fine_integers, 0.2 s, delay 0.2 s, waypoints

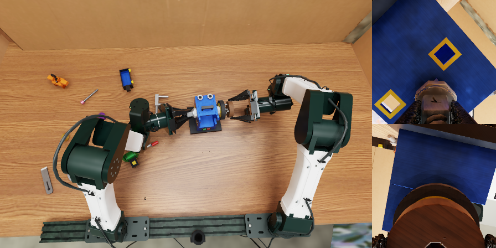R 390 -143 90, 0 97 -25, -97 -6 -22, 60. L 374 19 89, 30 -94 -18, 72 10 69, 18. Camera 62 39 785, 37 -2 -93, -3 -100 1
38958,-14348,8956,-15107,11973,9306,5964,37368,1890,8865,15029,9291,-3505,1798

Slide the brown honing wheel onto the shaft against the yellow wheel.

38766,-12665,8853,-15378,11763,9347,1898,37479,1528,8869,15060,9299,-3440,736
